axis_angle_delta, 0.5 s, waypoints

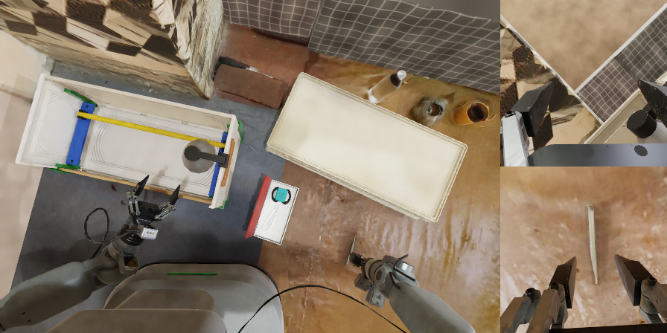R 58 -573 76, 0 0 -100, 37 93 0, 43. L 327 37 415, 79 -55 27, -26 -70 -67, 89. Camera 303 -199 1137, 9 2 -100, 0 -100 -2

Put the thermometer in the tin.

right position: -1.1 0.5 -5.9; rotation: 0.05 -0.03 1.00 1.0; gripper: 4.3
left position: 0.0 0.0 0.0; rotation: -0.61 0.50 -0.61 0.1; gripper: 8.8
